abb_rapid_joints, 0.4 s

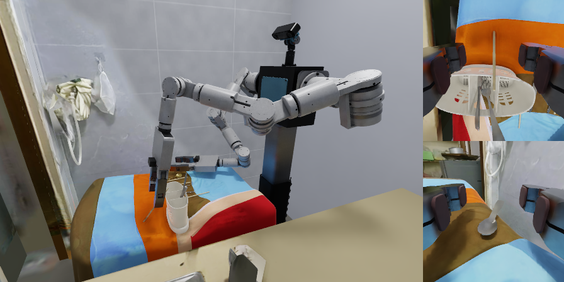R joints -50 109 -24 -57 -18 118 123, 572 -275 42, 86 -50 -10, -50 -86 -3, 101. L joints -158 -107 136 -41 -30 92 -47, 725 167 124, 20 -1 -98, 5 -100 2, 102. Camera 759 927 631, -32 -88 -34, -94 34 0
T_ROB_R: MoveAbsJ [-49.8,108.8,-24.2,-56.6,-17.8,118.4,122.8], vmax, fine, tool0;
T_ROB_R: g_MoveTo 101.0;
T_ROB_L: MoveAbsJ [-157.6,-106.5,136.4,-41.1,-29.8,92.3,-46.9], vmax, fine, tool0;
T_ROB_L: g_MoveTo 101.5;

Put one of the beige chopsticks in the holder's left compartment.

T_ROB_R: g_MoveTo 100.9;
T_ROB_L: MoveAbsJ [-157.4,-107.1,137.0,-39.5,-29.4,91.1,-46.8], vmax, fine, tool0;
T_ROB_L: g_MoveTo 71.7;
